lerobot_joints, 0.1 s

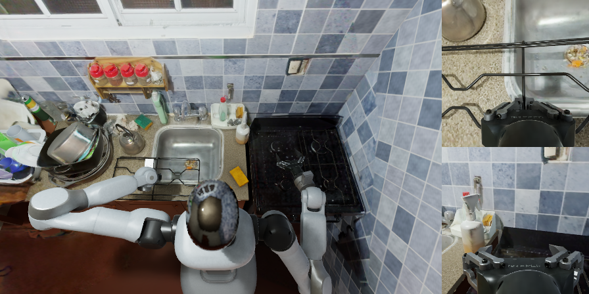R joints -105 58 71 133 41 -32 -21, 424 -361 333, 94 21 -27, 22 -97 3, 102. L joints 79 22 -14 -137 -132 20 -49, 338 349 188, 37 13 -92, 0 -99 -14, 6. Camera -130 -22 1406, 47 0 -88, 0 -100 0
{"right_j1.pos": -105.2, "right_j2.pos": 57.8, "right_j3.pos": 71.4, "right_j4.pos": 132.7, "right_j5.pos": 40.7, "right_j6.pos": -32.2, "right_j7.pos": -21.4, "right_grip.pos": 100, "left_j1.pos": 78.6, "left_j2.pos": 21.6, "left_j3.pos": -14.2, "left_j4.pos": -137.1, "left_j5.pos": -131.7, "left_j6.pos": 19.5, "left_j7.pos": -49.1, "left_grip.pos": 6}

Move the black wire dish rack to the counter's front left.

{"right_j1.pos": -105.2, "right_j2.pos": 57.8, "right_j3.pos": 71.4, "right_j4.pos": 132.7, "right_j5.pos": 40.7, "right_j6.pos": -32.2, "right_j7.pos": -21.4, "right_grip.pos": 100, "left_j1.pos": 80.4, "left_j2.pos": 20.5, "left_j3.pos": -14.6, "left_j4.pos": -136.9, "left_j5.pos": -130.4, "left_j6.pos": 19.3, "left_j7.pos": -49.3, "left_grip.pos": 0}
